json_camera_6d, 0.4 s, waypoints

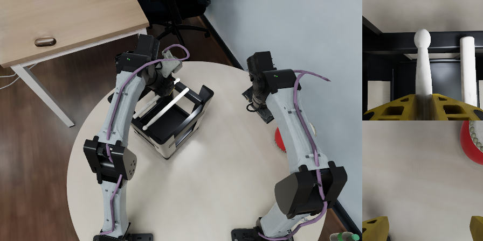R 264 -48 772, 28 15 95, 57 77 -29, 67. L -50 -118 825, 35 10 93, 75 57 -34, 13. Camera 889, -2 -50 -87
{"right": {"position": [0.264, -0.048, 0.772], "rotation": [0.773, -0.621, -0.129, 0.570, 0.770, -0.288], "gripper": 0.067}, "left": {"position": [-0.050, -0.118, 0.825], "rotation": [0.564, -0.817, -0.120, 0.749, 0.567, -0.342], "gripper": 0.013}}

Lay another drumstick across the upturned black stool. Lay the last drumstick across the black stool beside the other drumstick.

{"right": {"position": [0.371, -0.026, 0.811], "rotation": [0.785, -0.604, -0.139, 0.522, 0.766, -0.376], "gripper": 0.067}, "left": {"position": [-0.046, -0.119, 0.825], "rotation": [0.566, -0.812, -0.143, 0.740, 0.577, -0.345], "gripper": 0.000}}
